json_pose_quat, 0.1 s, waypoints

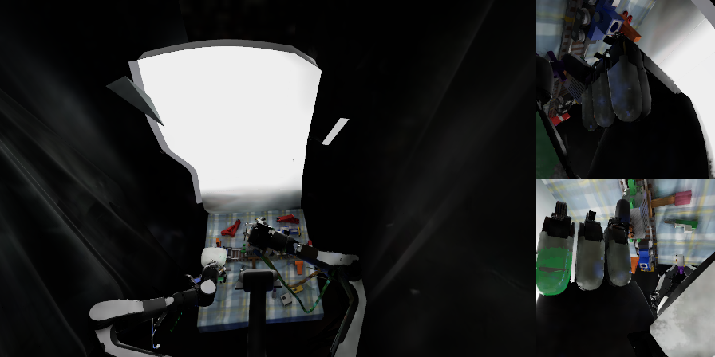R 434 -38 167, -46 -1 -89, -84 -32 44, 90, tips 48 137 67, 57 20 76, 27 85 -6, 44 78 -15, 57 75 -29. L 389 165 89, 10 -48 -87, 99 10 6, 10, tips 38 -90 69, 41 -57 75, 19 -77 4, 34 -75 -9, 48 -74 -22. Camera -47 -45 1183, 64 0 -77, -3 -100 -3
{"right": {"position": [0.434, -0.038, 0.167], "rotation": [0.142, 0.791, -0.564, -0.190], "gripper": 0.090, "thumb": [0.048, 0.137, 0.067], "index": [0.057, 0.020, 0.076], "middle": [0.027, 0.085, -0.006], "ring": [0.044, 0.078, -0.015], "little": [0.057, 0.075, -0.029]}, "left": {"position": [0.389, 0.165, 0.089], "rotation": [0.206, 0.654, 0.713, -0.145], "gripper": 0.010, "thumb": [0.038, -0.090, 0.069], "index": [0.041, -0.057, 0.075], "middle": [0.019, -0.077, 0.004], "ring": [0.034, -0.075, -0.009], "little": [0.048, -0.074, -0.022]}}

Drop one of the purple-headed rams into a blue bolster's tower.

{"right": {"position": [0.434, -0.037, 0.167], "rotation": [0.139, 0.793, -0.561, -0.193], "gripper": 0.095, "thumb": [0.048, 0.136, 0.067]}, "left": {"position": [0.398, 0.168, 0.100], "rotation": [0.188, 0.684, 0.690, -0.141], "gripper": 0.000}}
